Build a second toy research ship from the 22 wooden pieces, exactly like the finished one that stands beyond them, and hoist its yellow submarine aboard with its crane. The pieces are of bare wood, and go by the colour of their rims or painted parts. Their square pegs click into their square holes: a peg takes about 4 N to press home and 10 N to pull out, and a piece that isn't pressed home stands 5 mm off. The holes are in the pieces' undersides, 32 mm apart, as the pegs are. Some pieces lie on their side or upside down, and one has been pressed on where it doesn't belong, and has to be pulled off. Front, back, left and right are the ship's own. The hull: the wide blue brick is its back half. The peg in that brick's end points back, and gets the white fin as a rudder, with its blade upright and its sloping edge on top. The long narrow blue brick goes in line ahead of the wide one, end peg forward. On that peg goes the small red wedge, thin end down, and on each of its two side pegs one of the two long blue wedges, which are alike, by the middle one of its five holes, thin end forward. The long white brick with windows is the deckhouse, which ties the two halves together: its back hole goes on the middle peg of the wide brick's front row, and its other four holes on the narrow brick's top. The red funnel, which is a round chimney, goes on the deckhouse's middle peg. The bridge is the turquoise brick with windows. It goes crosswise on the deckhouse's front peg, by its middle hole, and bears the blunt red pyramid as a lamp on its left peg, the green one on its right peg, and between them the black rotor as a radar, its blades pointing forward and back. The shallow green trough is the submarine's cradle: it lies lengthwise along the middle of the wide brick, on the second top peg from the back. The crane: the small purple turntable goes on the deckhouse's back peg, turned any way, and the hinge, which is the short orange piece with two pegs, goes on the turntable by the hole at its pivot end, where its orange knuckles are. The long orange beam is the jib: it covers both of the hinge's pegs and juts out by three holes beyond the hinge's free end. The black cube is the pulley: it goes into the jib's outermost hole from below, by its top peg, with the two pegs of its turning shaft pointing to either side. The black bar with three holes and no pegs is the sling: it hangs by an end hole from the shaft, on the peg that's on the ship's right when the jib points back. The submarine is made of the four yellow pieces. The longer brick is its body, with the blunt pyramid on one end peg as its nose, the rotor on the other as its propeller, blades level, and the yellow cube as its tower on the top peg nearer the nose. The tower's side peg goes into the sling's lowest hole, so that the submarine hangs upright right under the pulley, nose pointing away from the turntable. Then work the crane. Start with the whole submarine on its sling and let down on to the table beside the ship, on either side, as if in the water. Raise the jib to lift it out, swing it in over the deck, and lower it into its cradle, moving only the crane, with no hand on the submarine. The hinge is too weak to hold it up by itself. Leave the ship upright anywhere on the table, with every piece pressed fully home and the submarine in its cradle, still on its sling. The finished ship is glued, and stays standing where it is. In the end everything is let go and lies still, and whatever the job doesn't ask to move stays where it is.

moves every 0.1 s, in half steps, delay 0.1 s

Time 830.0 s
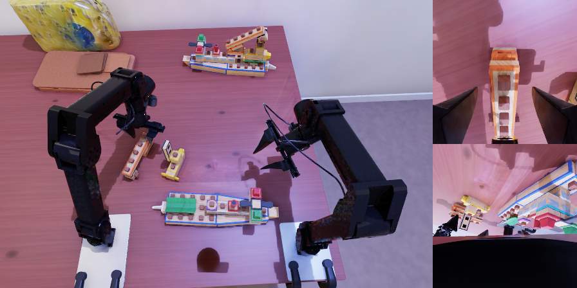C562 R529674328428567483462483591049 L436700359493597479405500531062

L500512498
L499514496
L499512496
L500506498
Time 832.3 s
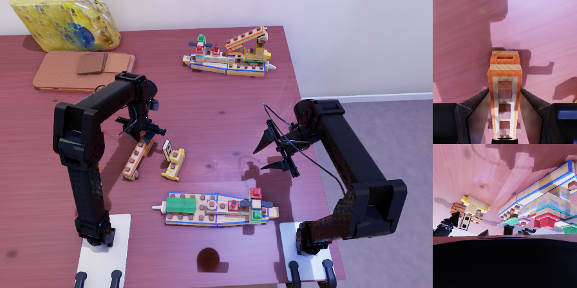C562 R529674328428567483462483591049 L436705358492596475405500531031

L499520504
L501508504
L500502502
L498498500
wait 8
L500472500
L501442498500502500490
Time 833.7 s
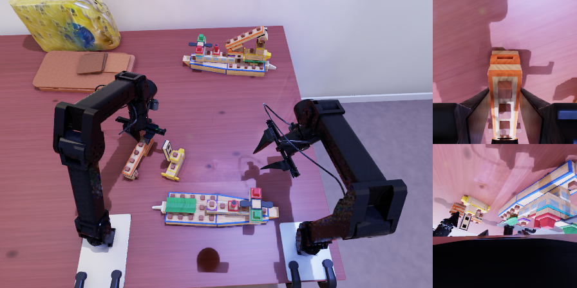C562 R529674328428567483462483591049 L436704359492596474405500531031

L501436487500520500490
L500442477500534500490
L502454467499544502490
L501458463500546502490
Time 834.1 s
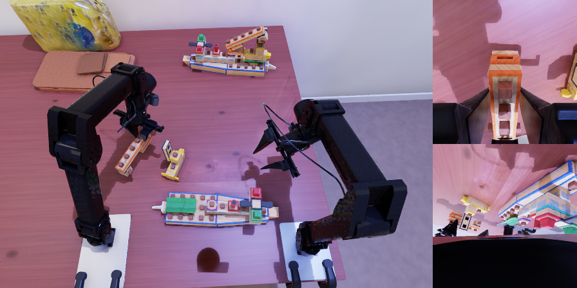C562 R529674328428567483462483591049 L436693356488596476412501547031

L500460459500546502490
L498460459500544502490
L500462459500544502490
L502464458499544502490
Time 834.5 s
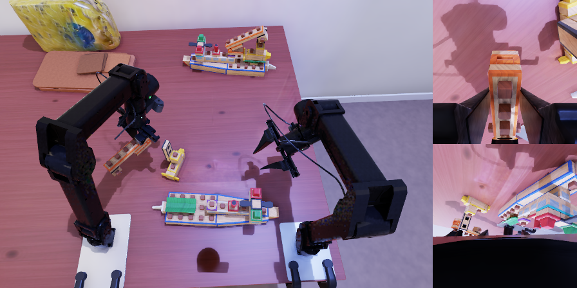C562 R529674328428567483462483591049 L437685348482597481428500570031

L504466460499546502490
L506468459500546502490
L509472461500544500490
L512474460500544500490
